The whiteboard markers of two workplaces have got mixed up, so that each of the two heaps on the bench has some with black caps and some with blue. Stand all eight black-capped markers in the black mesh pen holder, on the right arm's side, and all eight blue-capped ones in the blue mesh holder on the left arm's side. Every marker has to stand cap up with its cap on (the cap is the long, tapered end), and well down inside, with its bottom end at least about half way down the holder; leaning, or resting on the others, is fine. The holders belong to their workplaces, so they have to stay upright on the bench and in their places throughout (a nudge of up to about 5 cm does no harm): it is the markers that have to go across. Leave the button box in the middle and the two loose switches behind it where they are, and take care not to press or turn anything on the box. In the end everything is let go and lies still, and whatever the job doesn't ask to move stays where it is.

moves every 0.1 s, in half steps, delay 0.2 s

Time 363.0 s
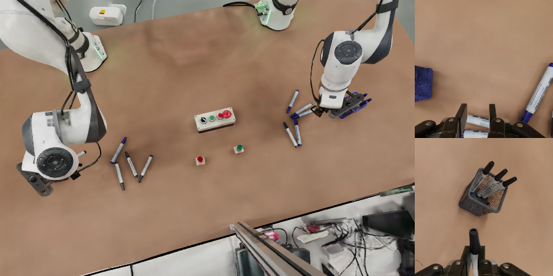C574 R367697279447584512449457574013e386595382 L626712339527595487415517451030e600584447

R466486501476530505490 L473510491502520510500
R465486503476530505490 L474510490500520508500
R466486501479530505490 L474512490500518508500
R466486501479528505490 L473512491500518508500
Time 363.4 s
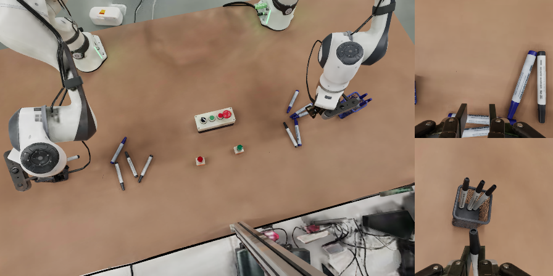C574 R360694278446584510470470590013e385593385 L620714337519597486408513464030e601584446

R466486501477528504490 L474512490500520508500
R468488503476530505490 L476512491500520508500
R480494504486516503490 L484508494500510506500
R483496501489512503490 L487506493500510506500
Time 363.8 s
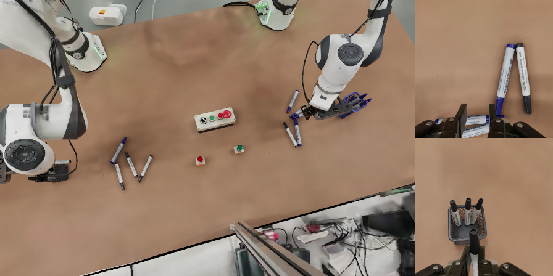C574 R353690278446584508492485599013e385592387 L614716336511598484403507477030e602585445

R480496501486518503490 L486506492499512504500
R475494501486518503490 L484508494500512506500
R486498501493510502490e492494503 L491506497499506501500
R492500503493508502490e492494503 L493504496499506501500
